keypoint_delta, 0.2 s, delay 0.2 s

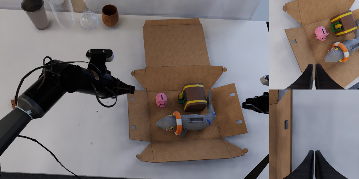R 423 816 338, -44 85 29, 89 45 5, 1. L -32 629 305, 49 84 25, 86 -41 -32, 3. Camera 857, 2 90 44, 100 -2 0

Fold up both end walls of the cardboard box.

R497501496495498497494499497 L503561497492501515498498506
